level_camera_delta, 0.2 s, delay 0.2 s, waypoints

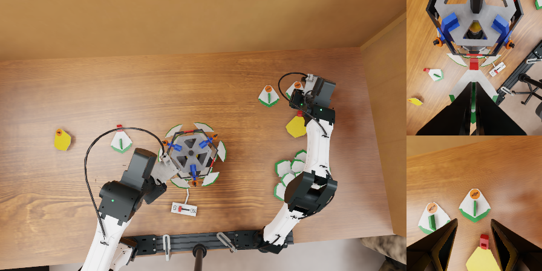R 388 1040 282, 10 87 49, 98 0 -19, 56. L -132 860 -24, 21 97 13, 62 -2 -79, 5. Camera 1115, 1 99 12, 100 -1 0

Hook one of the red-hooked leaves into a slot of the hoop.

R501500500500499500501 L512498509499499500495
